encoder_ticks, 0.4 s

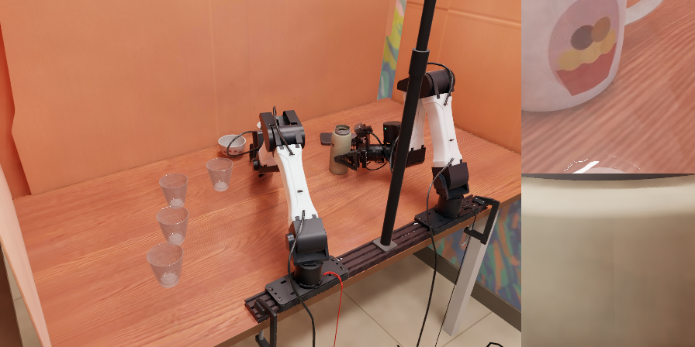R joints -7 119 23 81 -47 -10, 375 -172 72, 74 65 -15, 66 -75 -2, 91. L joints -20 147 89 37 22 8, 576 -30 22, 68 -66 -33, -69 -72 1, 91. Camera -588 741 782, 73 -45 -52, -53 -85 0
1967,3397,2306,2970,1509,1937,91,1817,3720,3057,2471,2297,2144,91

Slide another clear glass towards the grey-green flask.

1967,3397,2306,2971,1512,1937,91,1818,3707,3058,2470,2301,2143,91
